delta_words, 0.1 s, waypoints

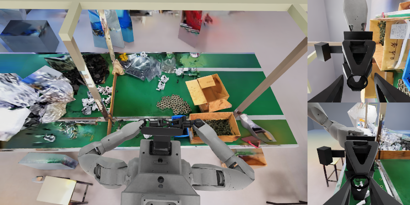R 156 1171 506, -100 0 -2, -2 0 100, 27. L 144 1173 507, 100 -1 0, 1 100 -1, 46. Camera 1422, 2 86 51, 100 -2 0

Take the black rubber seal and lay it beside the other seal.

R up 1 tipaway 0 close 7 L right 0 tipaway 0 close 26
